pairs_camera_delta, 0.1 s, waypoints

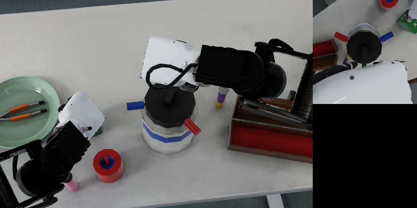R 29 -42 770, 2 37 93, -92 -35 16, 34, tips -27 115 187, -32 172 207, -38 125 157, -59 130 148, -79 136 140. L -168 64 856, -30 38 87, 51 -71 49, 44, tips 9 110 196, 11 186 203, 23 127 151, 45 133 145, 66 138 140. Camera 888, 0 -47 -88

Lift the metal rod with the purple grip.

R: position x=+0 y=+0 z=+0 rotation rx=+0.0 ry=+0.0 rz=+0.1 grip=+7 thumb thumb_x=+0 thumb_y=+1 thumb_z=+0 index index_x=+0 index_y=+0 index_z=+0 | L: position x=+1 y=-2 z=-9 rotation rx=-0.1 ry=-0.1 rz=+0.1 grip=+6 thumb thumb_x=+0 thumb_y=+1 thumb_z=+0 index index_x=+0 index_y=-1 index_z=+0
